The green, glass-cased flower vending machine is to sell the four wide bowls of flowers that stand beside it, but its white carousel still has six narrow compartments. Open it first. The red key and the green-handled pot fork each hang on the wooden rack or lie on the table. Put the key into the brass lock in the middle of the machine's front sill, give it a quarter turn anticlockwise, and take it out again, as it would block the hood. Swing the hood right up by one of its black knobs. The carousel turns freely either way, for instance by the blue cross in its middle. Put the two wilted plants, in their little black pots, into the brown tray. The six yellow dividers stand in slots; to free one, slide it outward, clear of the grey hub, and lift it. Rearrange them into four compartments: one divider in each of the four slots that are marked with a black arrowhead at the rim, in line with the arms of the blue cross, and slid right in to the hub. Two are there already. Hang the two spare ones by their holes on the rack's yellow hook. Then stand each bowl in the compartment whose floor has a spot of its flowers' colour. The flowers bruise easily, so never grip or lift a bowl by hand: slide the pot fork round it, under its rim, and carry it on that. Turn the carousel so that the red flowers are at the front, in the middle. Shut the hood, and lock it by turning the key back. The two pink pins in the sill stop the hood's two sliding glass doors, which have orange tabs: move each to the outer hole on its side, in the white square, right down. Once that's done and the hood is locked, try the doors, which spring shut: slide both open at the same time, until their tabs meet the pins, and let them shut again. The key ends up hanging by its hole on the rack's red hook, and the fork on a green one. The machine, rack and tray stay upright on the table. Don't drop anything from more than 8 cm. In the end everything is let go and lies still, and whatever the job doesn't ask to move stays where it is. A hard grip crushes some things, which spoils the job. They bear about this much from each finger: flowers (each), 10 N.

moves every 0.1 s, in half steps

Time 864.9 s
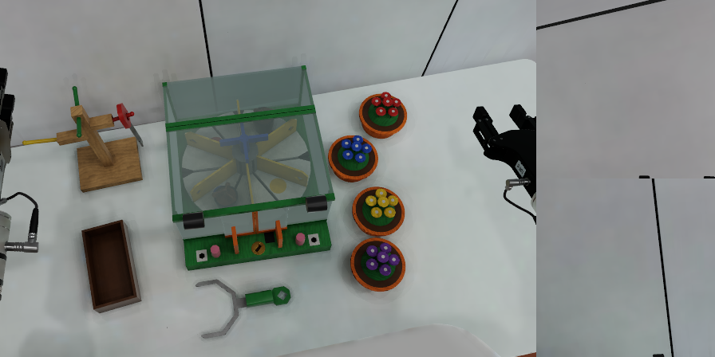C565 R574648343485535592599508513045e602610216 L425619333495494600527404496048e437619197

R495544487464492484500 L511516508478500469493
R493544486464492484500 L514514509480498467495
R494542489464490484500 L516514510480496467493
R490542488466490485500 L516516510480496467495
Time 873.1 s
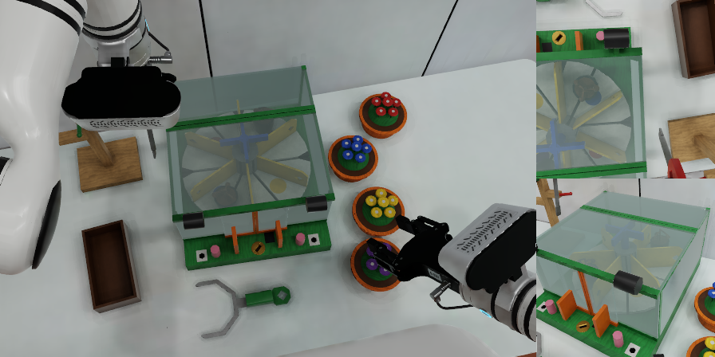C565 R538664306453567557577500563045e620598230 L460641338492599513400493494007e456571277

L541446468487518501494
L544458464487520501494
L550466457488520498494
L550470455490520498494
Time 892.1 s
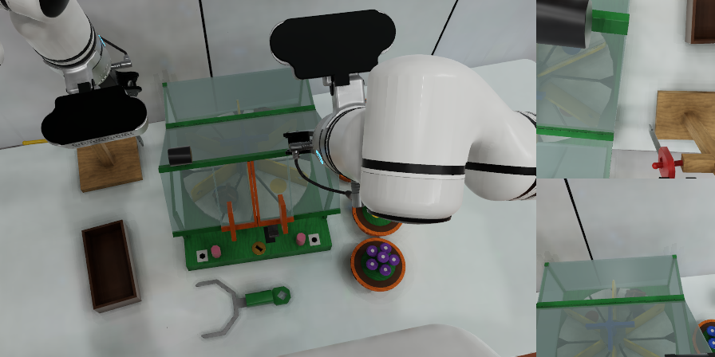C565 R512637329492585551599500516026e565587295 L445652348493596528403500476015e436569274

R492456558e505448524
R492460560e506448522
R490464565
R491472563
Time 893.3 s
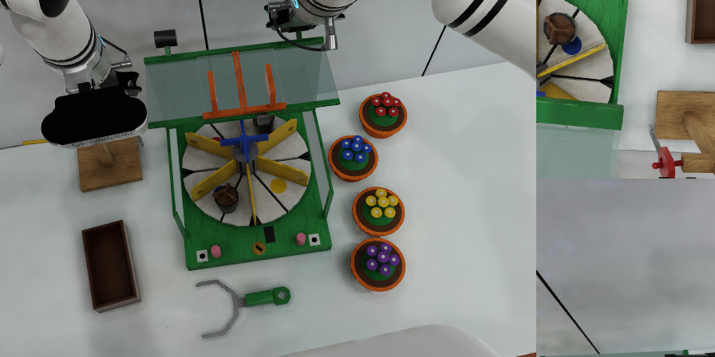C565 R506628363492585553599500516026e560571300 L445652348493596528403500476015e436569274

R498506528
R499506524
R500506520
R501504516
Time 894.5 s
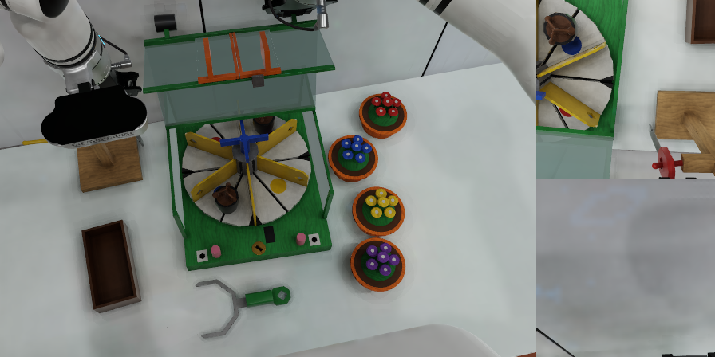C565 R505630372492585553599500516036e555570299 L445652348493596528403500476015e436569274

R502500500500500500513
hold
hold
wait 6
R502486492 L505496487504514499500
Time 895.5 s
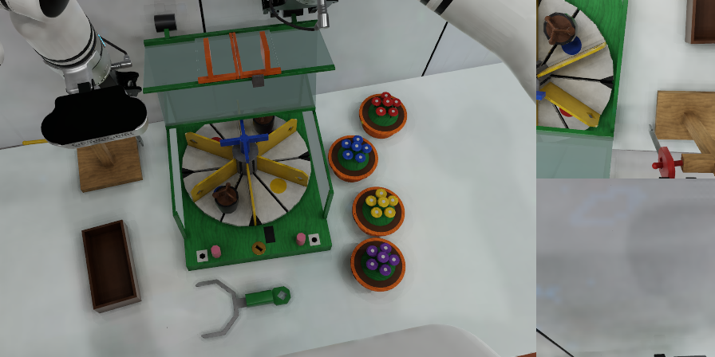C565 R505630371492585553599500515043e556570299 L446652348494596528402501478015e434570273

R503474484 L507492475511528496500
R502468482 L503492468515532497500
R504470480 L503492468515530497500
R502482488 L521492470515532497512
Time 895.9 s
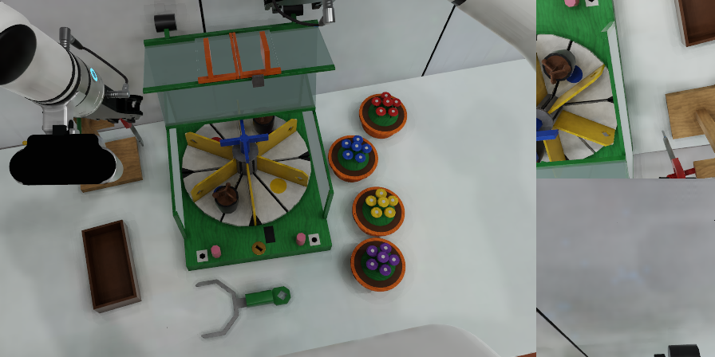C565 R506624368492585553599500515043e557568300 L450650341505592538400504502017e419572265

R500494498 L527492469515532497512
L544498466515530497519
L551504464515526497513
L540506474511518498508
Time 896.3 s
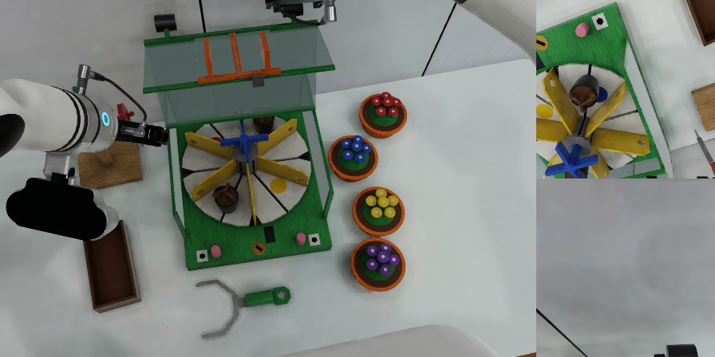C565 R506624368492585553599500515043e558568300 L459650334515588545403505523037e411575258

L538514475508512500509
L551520472508512500507
L563526464508516500500
L558532465508512500500
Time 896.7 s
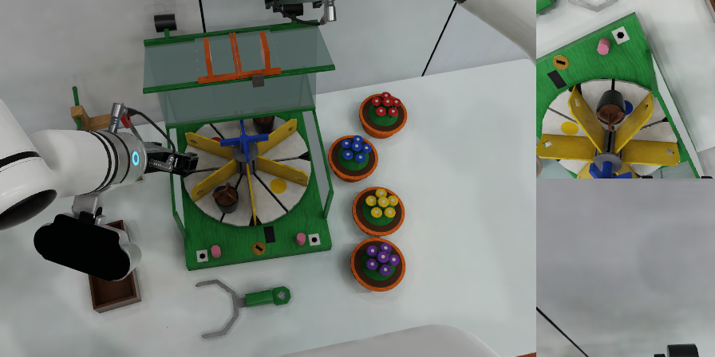C565 R506624368492585552599500515043e558568300 L468654328518585549405502532044e411580255

L550538467506506499500e517554489
L543534472e519550490
L536528477502504498500
L528522481
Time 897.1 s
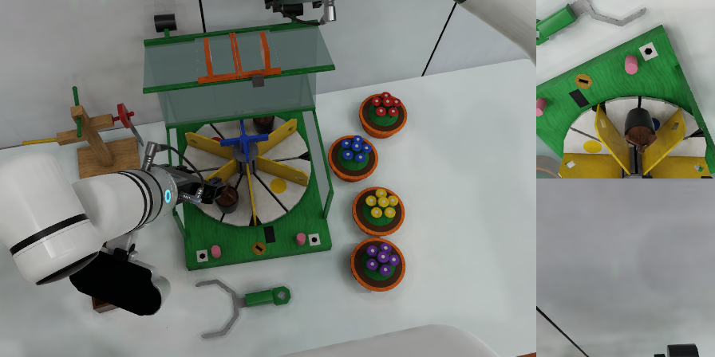C565 R506624368492585552599500515043e558568300 L475661323520584551406501535044e414588253

L522520484502500500500
L519516488
L517512489
L512508492
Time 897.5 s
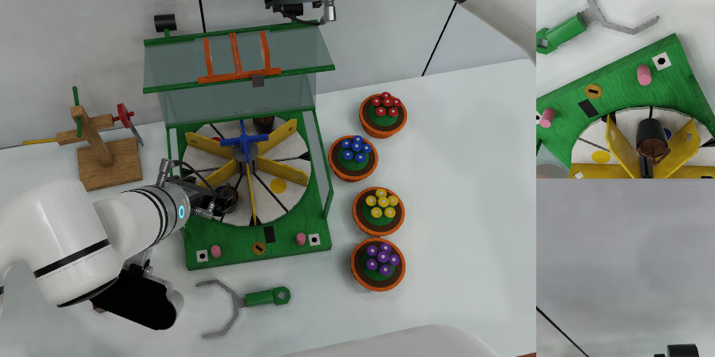C565 R506624368492585553599500515043e558568300 L478664321519584551406500534044e416592253

L511508494502502498500
L511510494
L512510492
L514506493
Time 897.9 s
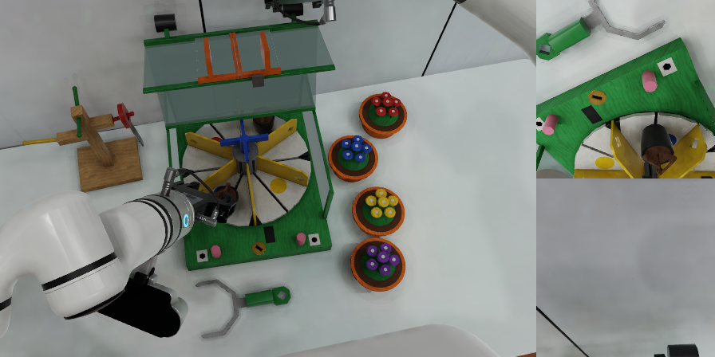C565 R506624368492585553599500515043e558568300 L479666320519583552406500535044e416593252

L511502496
L507500497
hold
L504500499
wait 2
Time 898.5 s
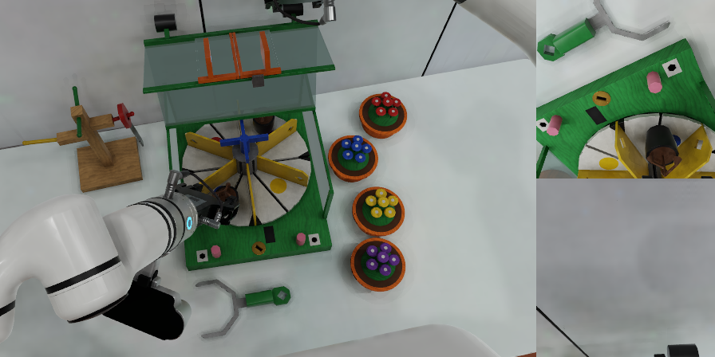C565 R506624368492585553599500515043e558568300 L480666320520583552406500535044e417594252

hold
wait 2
L503522505
L504542509
L506550509
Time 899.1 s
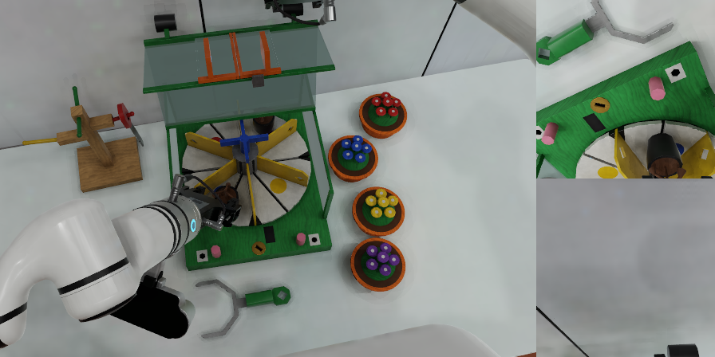C565 R506624368492585553599500515043e558568300 L480672321520583552406500535044e418596251

L508542512
L508534510
L505518505
L505514507
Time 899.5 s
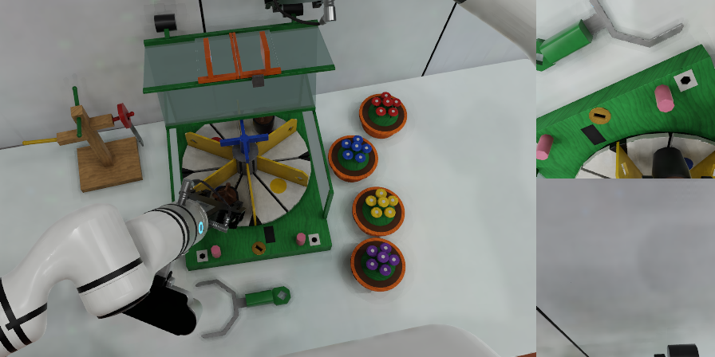C565 R506624368492585553599500515043e558568300 L481678322520583552406500535044e421599251

L504516511
L504516509e515514497
L507510508e513512497
L505510505
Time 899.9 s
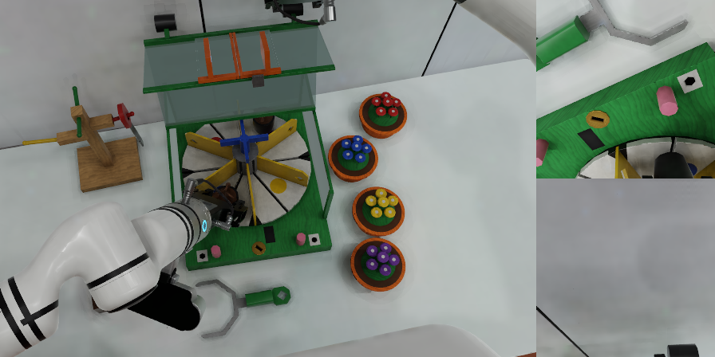C565 R506624368492585553599500515043e558568300 L482681324520583552406500535044e423601250

L502510509
L502510509
L505510507
L505506505500500500494
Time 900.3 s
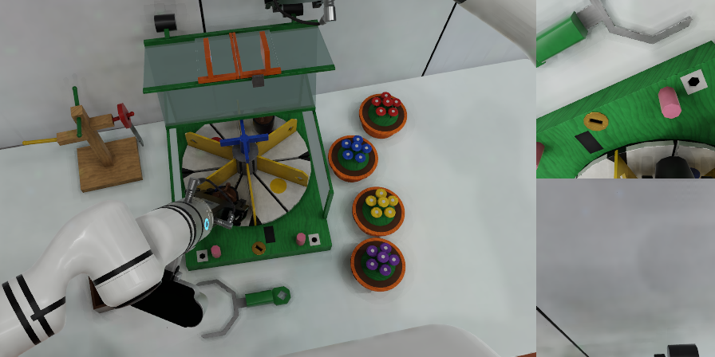C565 R506624368492585553599500515043e558568300 L482683325520583552406500535043e424602251

L504500503502500500494
L502498502502500500488
L500500500500500500488
L498500500500500500488
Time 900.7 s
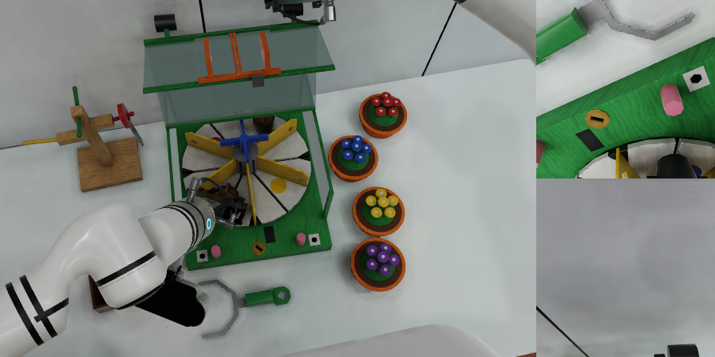C565 R506624368492585553599500515043e558568300 L483683326520583553406500535036e425602251

L498500500500500500488
L498500500500500500494
L498500500500500502494
L498500500500500502494
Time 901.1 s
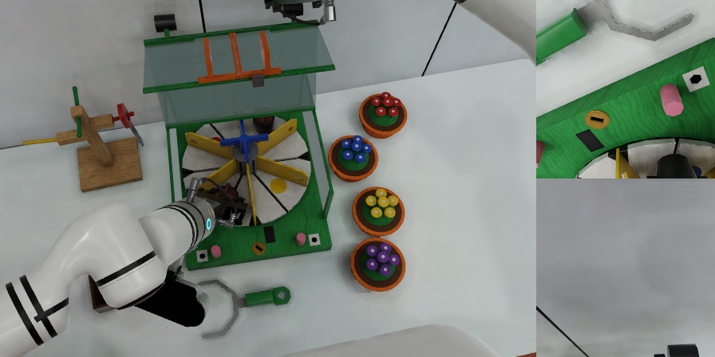C565 R506624368492585553599500515043e558568300 L482683326519583553406500535035e425602251

L500500500500500500504
hold
hold
R513486478502498500500 L498476498
R524472456504496503500 L496454497500500502500
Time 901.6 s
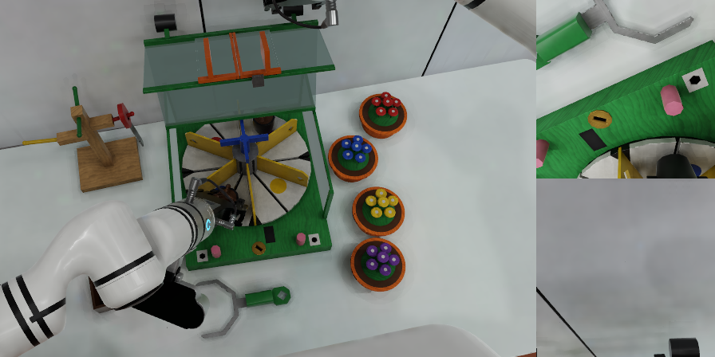C565 R506621364490584553599501517043e560568300 L482680325519583552406500535035e424601251

R532474445504496503495 L488436498499502506500
R530478443502498502495 L482430490498506510500
R524482442502496502493 L480430490498506510500
R513490446504494501490 L468438489498506508500e474466505
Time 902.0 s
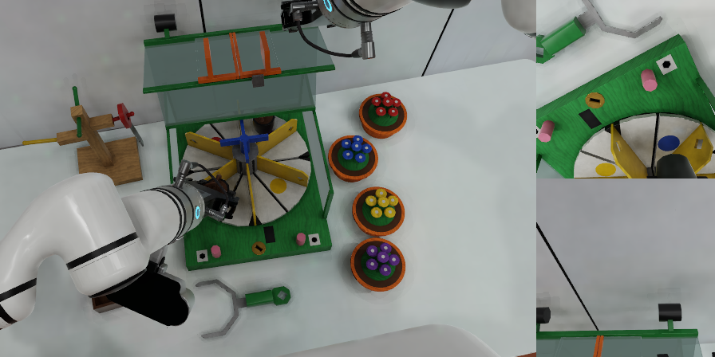C565 R510617352486582555598503521036e569570301 L480666322517585550408496539035e419593255

R505502446504494501490 L460440487500508508500e468466495
R499506447502494500490 L452448484498506510500
R490522451502494500490 L444458482498508508500
R481534453504494501490 L436466485499508506500
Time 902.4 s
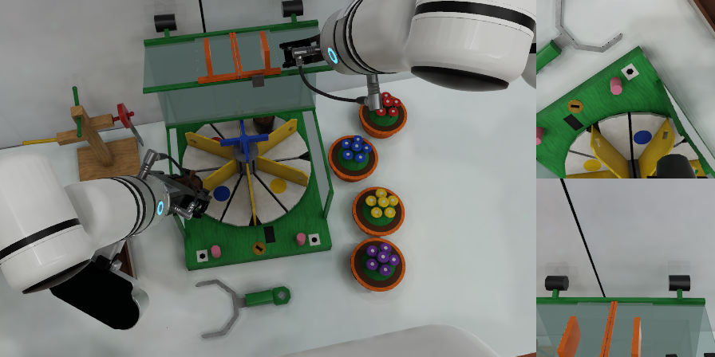C565 R508619342482581557597504525022e570574300 L470657318515587547411491545035e411586252

R480534459502494498490 L436478485497506504500
R476540470502492498490 L438492485500508500500
R468552477502492500492 L432506484500508500500
R466558477502494500493 L426514481498506500500
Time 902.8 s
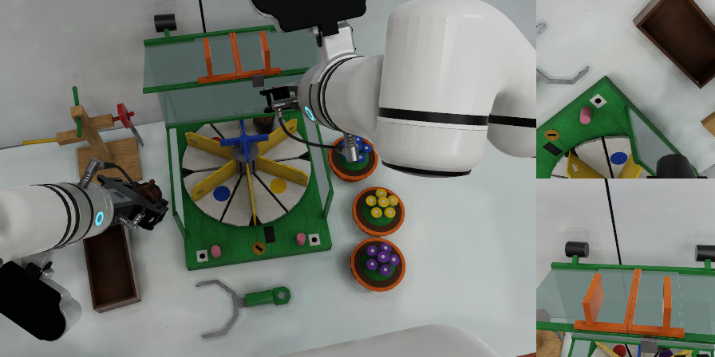C565 R503628336480580557595502530009e567580298 L458656314518587545415491552036e402580243

R467558483502494500495 L433524486499506496500e468496436
R465560491500494500495 L437536487501506494500e476506438
R468562495500494500500 L440544483499506494500
R467562499502494500500 L448550487500508492500
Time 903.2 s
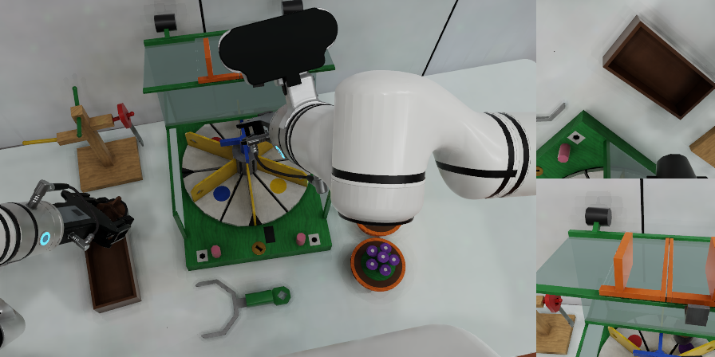C565 R496640334478579557594501535000e565587296 L446664311524587544419493559036e398580232

R469562502500494500500 L453556490500506490500
R469562504500494500500 L459560489500504490500
R483536503 L481534494500500492500
R483538505 L493534496502500492500
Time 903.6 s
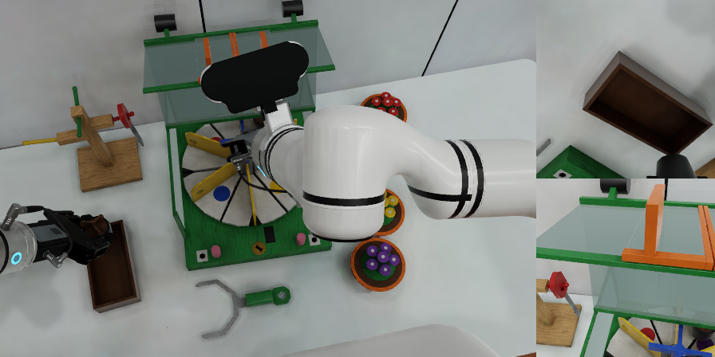C565 R491651335476579557593501538000e563591293 L439674310531585543422497562036e398584227

R477554514502496498500 L490546500504506493500
R474564509500494498500 L485556493500504490500
R478554510 L496548497500500492500
R482550508500498500500 L504546499499498496500
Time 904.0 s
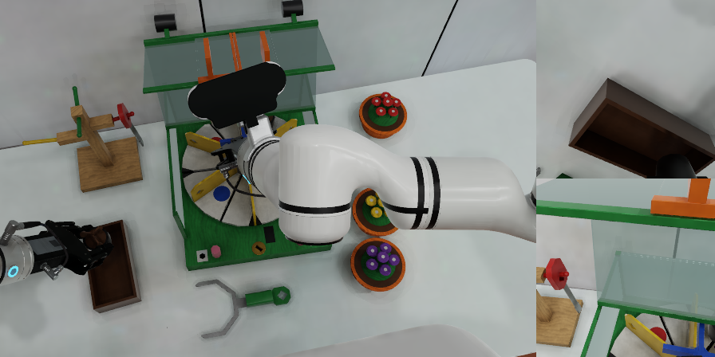C565 R487662338475579557592500540000e560595290 L436684309535583542424499565036e401591226

R489542506 L506542501
R493534503 L504542501
R506518501 L505522503500498498514
R515508497 L505506503500498498506
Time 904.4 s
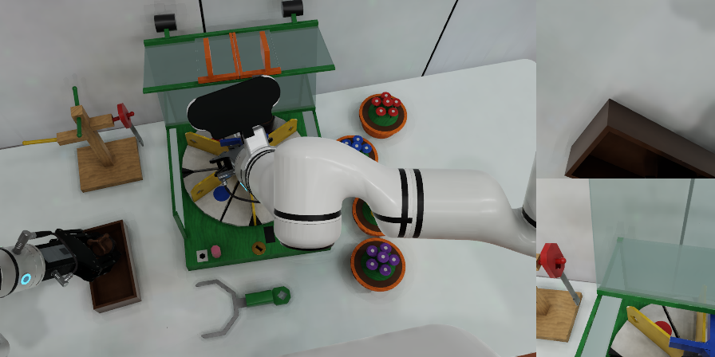C565 R486668338475579556591500541000e559597289 L436691308536583542424500565041e404595226

R521502498e520490510 L502498502
R524500501e522486513
R525498505
R527500508
